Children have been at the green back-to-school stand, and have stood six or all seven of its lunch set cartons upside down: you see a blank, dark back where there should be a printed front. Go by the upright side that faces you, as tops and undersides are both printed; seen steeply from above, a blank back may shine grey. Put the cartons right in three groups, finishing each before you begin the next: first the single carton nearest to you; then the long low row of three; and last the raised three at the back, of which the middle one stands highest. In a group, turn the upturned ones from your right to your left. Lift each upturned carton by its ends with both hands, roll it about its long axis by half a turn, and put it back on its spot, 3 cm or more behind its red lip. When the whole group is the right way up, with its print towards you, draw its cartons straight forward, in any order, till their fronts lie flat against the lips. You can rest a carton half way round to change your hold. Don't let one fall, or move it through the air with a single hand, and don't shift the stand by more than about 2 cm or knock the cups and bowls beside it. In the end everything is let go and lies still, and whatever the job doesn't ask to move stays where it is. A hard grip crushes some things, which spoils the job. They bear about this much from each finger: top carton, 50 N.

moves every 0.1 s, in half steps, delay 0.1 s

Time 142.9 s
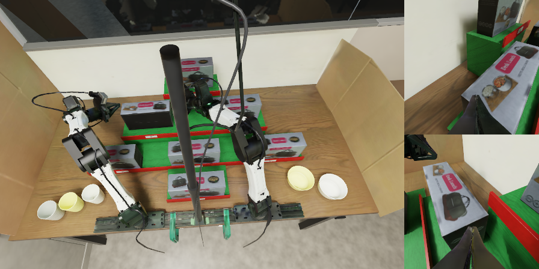C557 R461689420415536538541502591000 L396688418569526567570500428000

R505516504509500493500 L473504475510498508500
R508512507549486475500 L472506477541508540500
R514512509587470457500 L471506479571518570500
R517512512619458445500 L471506481594526595500
R519510513635452437500 L470502483608530608500
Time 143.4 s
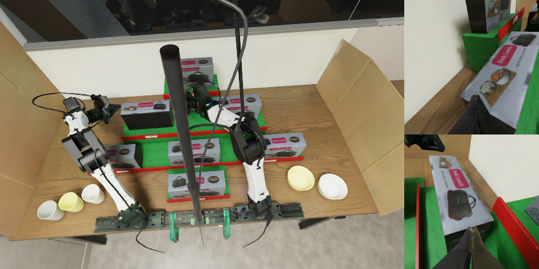C557 R460689419414536537526469591000 L396689417571524567557535426000

R519512513602466451500 L470502483581520582500
R519512513564482468500 L471502481550510551500
R519512513534494482500 L471500481525500526500
R519512513519500490500 L471498481512496515500
R519512513512504491500 L471498481507494509500
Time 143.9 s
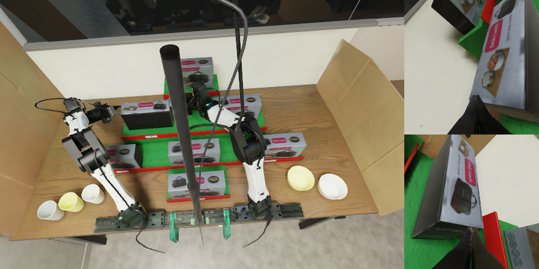C557 R459688419414536537503431572000 L396689417571524567532573440000

R519514513506504494500 L471498481504492506500
R517512512504506495500 L476496483501494503500
R513506511 L486494491
R510504508 L497498497
R508500507
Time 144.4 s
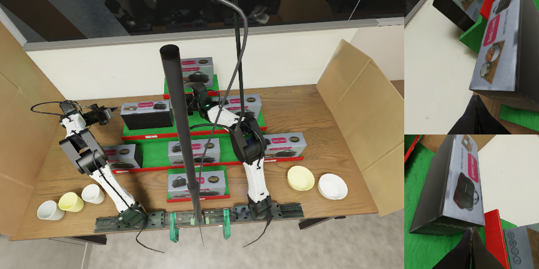C557 R460690420416537539501429570000 L393689415568524569532575442000

R507498505
R507498505
R504498501
hold
hold
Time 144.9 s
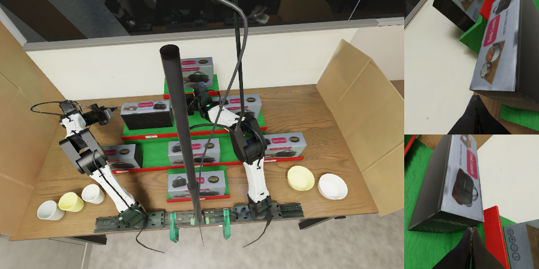C557 R461691420416537540501429570000 L393689415568524569532575442000

R500496500
R500496500
R500496500
R500496500
R500496500
R500496500
R500496500
R500496500
R500496500
R498496499
R492524497498500499500 L504528501496500499500
R485554495496500499500 L508558503495500496500
R484570492492500497500 L511574500489500494500
R485598495489502494500 L516594497484498490500
R486606497491502495500 L517608500486498493500
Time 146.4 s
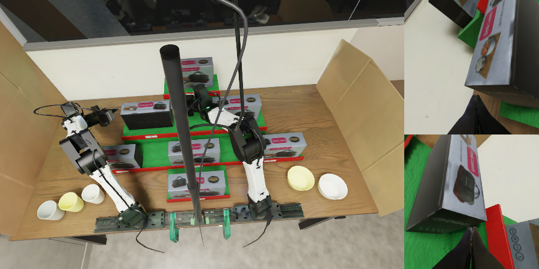C557 R461696421416536541503428570000 L392694416567524570530578445000

R484610497491502495500 L518624496482498490500
R484586492491500495500 L517602495481498489500
R484576490493500495500 L519602494481500487500
R484566492 L518600496484500490500
R476544483498496499500 L527578497488504487500
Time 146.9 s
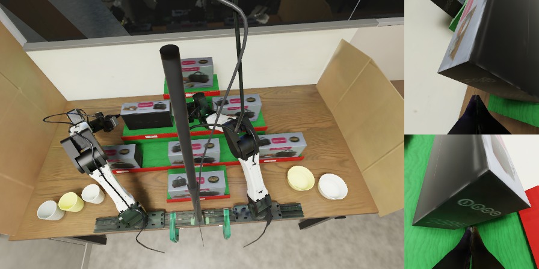C557 R460708423417536542505429570000 L392705415565525572530578446000

R469526472496490499500 L537556496486508485500
R461498465499486502500 L544532496492512487500
R458482464502484505500 L547518498496514486500
R466484471502486505500 L539520497496512486500
R474484478503488503500 L531522496496510488500
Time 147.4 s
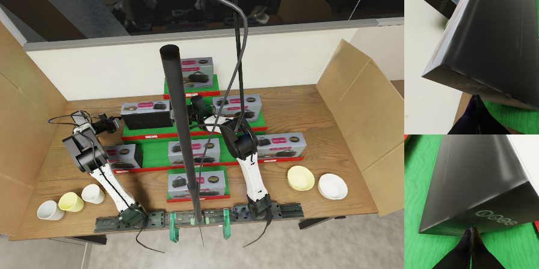C557 R457710420415536539503429571000 L395707415567524570531577444000

R474484478501488503500 L527524495495508490500
R474484478503490503500 L527524495495508490500
R474484478503490503500 L527524495495508490500
R474484478503490503500 L525524494495508490500
R466484471502484505500 L536516494496512486500
R458482462504480506500 L546506491501516485500
R458460464507480509500 L545490493505516487500
R455438465511480512500 L544472494509518486500
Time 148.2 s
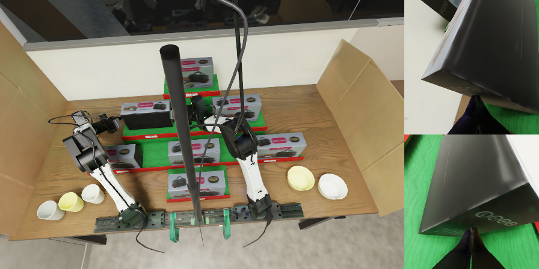C557 R457710420415536539503429571000 L395707415568523570531577444000

R458410464510478514500 L548448491509518486500
R461384461509478516500 L550424490509520486500
R469362443496474518500 L560398479497520478500
R466362446499474521500 L556398486505520485500
R457364453508474524500 L547400500521518495500
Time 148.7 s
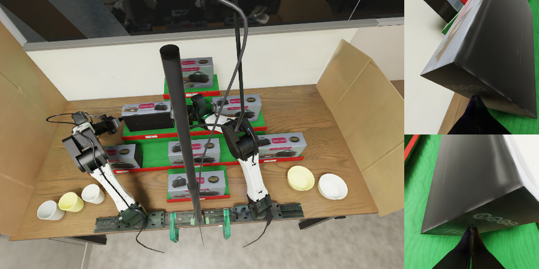C557 R460708418416541535501436577000 L398705412571524566539565435000

R459358441500472523500 L553384495516518491500
R461372442499474521500 L554396491510518489500
R456372451507474524500 L549400498519518494500
R456376440504472525500 L556404498519518494500
R458388426496468524500 L565412489509520486500
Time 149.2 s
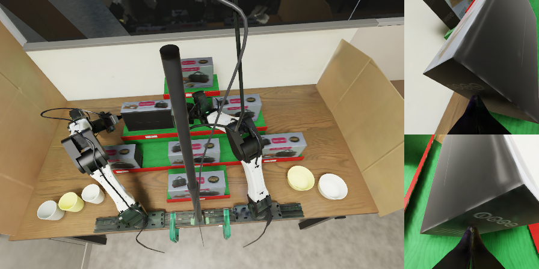C557 R461704415415542531501442582000 L399700410572525565540561431000

R457390417493468525500 L570410487507520486500
R453392418498466525500 L565412495514520490500
R452400413496466524500 L565416495514518490500
R454408409494466523500 L568420494514518490500
R454414409494466523500 L568422494512518489500
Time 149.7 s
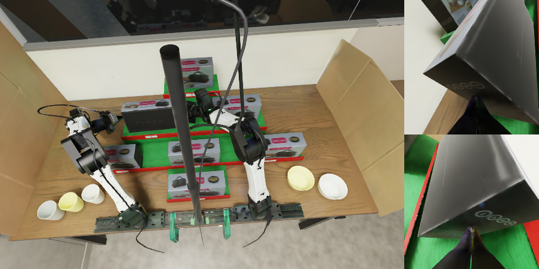C557 R463699412414542528503449586000 L402697406575526561544550425000

R454420409494466523500 L568422494512518489500
R454424409493464521500 L566422498513516492500
R452428407493464521500 L566424498513516492500
R454430409493464521500 L567424496512516491500
R453430418459482526500 L566424498477504464500
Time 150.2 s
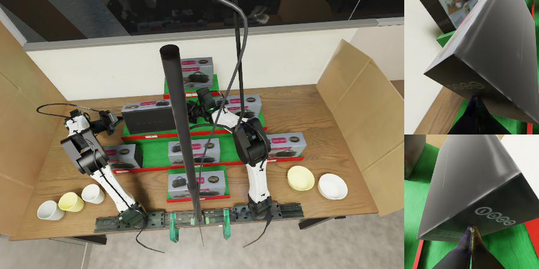C557 R465697409412542524503456590000 L403697404576528559545542422000

R448434420423498532500 L562424505446494443500
R446436424396512537500 L561424507417484422500
R448438426380518538500 L561424507404480411500
R448440426373522540500 L561428509395476406500
R448440431370524539500 L561428509392476403500
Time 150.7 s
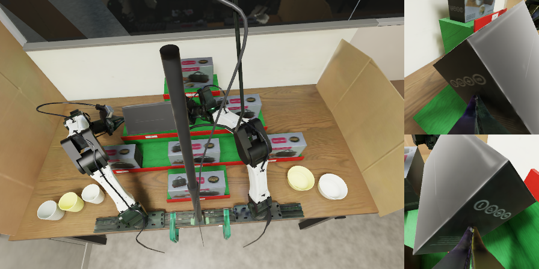C557 R465696408412542522526506596000 L404696403576529558563488424000

R448440431370526539500 L559428508388474401500
R449440433370526537500 L559428508388474401500
R449440433368526536500 L558428510389474399500
R449442433368526536500 L558428510387474399500
R449440435368526536500 L559428508387474399500
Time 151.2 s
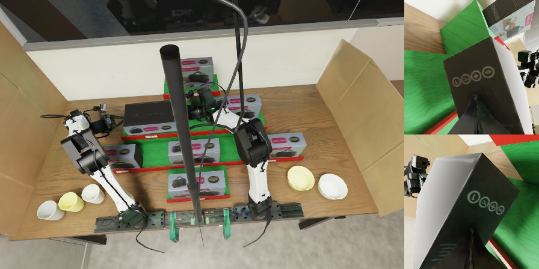C557 R465697406412542520547580538000 L404696404576530558544411489000

R446438436370526539500 L558428510387472399500
R446436436370526539500 L558432510387472399500
R444436436370526539500 L559432508386472396500
R445436438410512532500 L560434504422484421500
R445436438448496526500 L563434503457496447500
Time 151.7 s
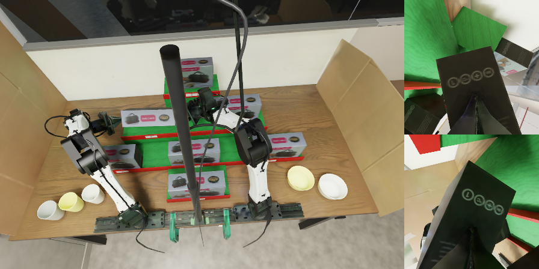C557 R465696406412542520530584454000 L403695405576530558486421559000

R445436438480484521500 L563434501488506468500
R445436438495478520500 L563434501502510477500
R445436438502474518500 L563434501510512484500
R445438438505474517500 L563434501512514485500
R445436438507472515500 L563434501514514486500
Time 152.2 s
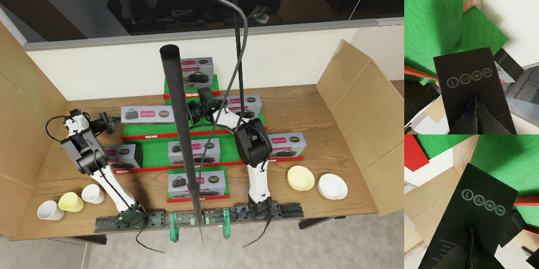C557 R465696406411542519525578443000 L403695405576530558477429567000

R445436438509472516500 L563436501515516488500
R445436440509472516500 L563436501515516488500
R445436440511472517500 L563434503517516489500
R445436440511472517500 L561434507520516490500
R445436440511472517500 L561434507520516490500
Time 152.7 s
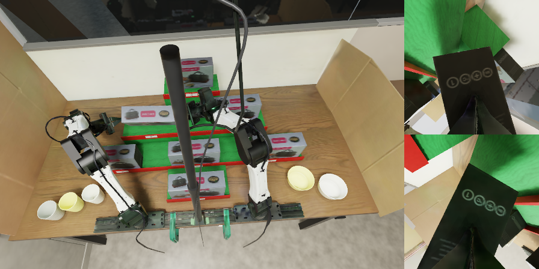C557 R465696406411542519525578442000 L403695404576530558476431568000

R435448450505474515500 L556444516514512490500
R427460461500476511500 L550452522508510488500
R418464480490484509500 L542468532491504484500
R413468499483490507500 L535484540477500481500
R407476510475496506500 L531496551466496482500
R406480514471500505500 L533510556460494482500
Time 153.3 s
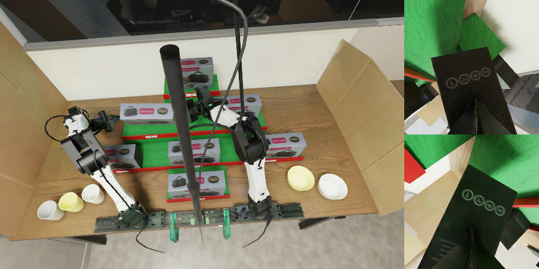C557 R461698410414548518524569432000 L399696409572535560471437572000

R408494514471500505500 L537528558457492483500
R409506510471500505500 L540536556460492486500
R417494490482492509500 L547518542473498486500
R421496470488486511500 L555516526482504485500
R424494458494482511500 L562512518490508486500
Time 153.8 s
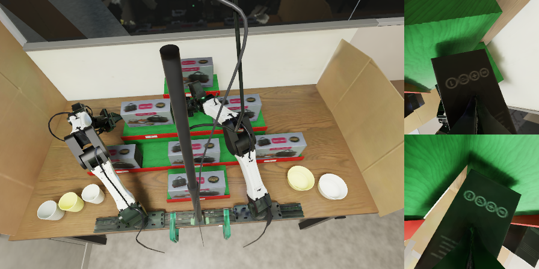C557 R458706420419556518517553417000 L396708414566549557460459582000

R424492456498480512500 L562510516495510485500
R431496455499480510500 L564508512496512486500
R437496457499480510500 L563506507497512484500
R439500457499482510500 L563506507499514485500
R441504456497482508500 L561510507499514485500
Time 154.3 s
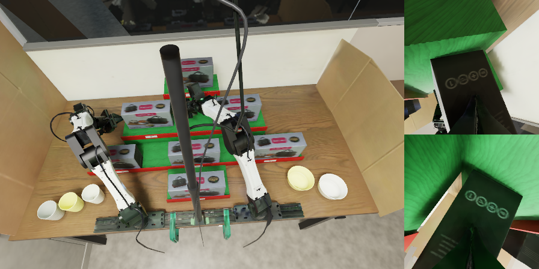C557 R457709420420557518517551415000 L395711415563552557458461582000

R444510455497482508500 L559512506496514486500
R444516455495482507500 L557516505496512486500
R446520454494482504500 L556518505496512488500
R448526454494482504500 L556522503494512487500
R449524452494482504500 L556522503494512487500
